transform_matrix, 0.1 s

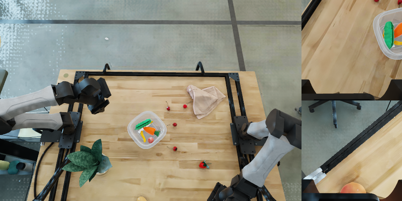R -292 -298 36, -29 22 -93, 63 78 -1, 46. L 90 280 140, 23 -45 -86, -89 -45 0, 45. Camera -279 6 1035, 42 2 -91, 3 -100 -1
right matrix: -0.720 0.630 -0.290 -0.292 0.590 0.776 0.222 -0.298 0.365 -0.011 -0.931 0.036; gripper: 0.046
left matrix: 0.391 -0.891 0.230 0.090 -0.771 -0.454 -0.447 0.280 0.503 -0.003 -0.864 0.140; gripper: 0.045

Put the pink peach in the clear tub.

right matrix: -0.696 0.648 -0.310 -0.274 0.601 0.762 0.241 -0.293 0.392 -0.019 -0.920 0.056; gripper: 0.000
left matrix: 0.392 -0.891 0.229 0.090 -0.771 -0.454 -0.446 0.280 0.502 -0.002 -0.865 0.140
